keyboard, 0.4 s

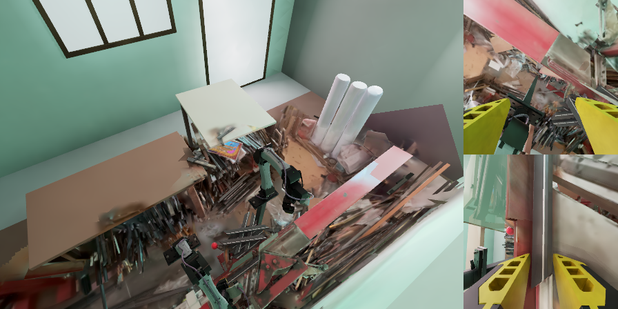R -27 1326 215, 13 73 67, 48 55 -69, 33. L 343 1125 585, 23 97 -9, -37 1 -93, 94. Camera 1349, 0 76 65, 100 0 0

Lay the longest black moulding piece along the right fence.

R> a3 r12 s10 x1 L> x1
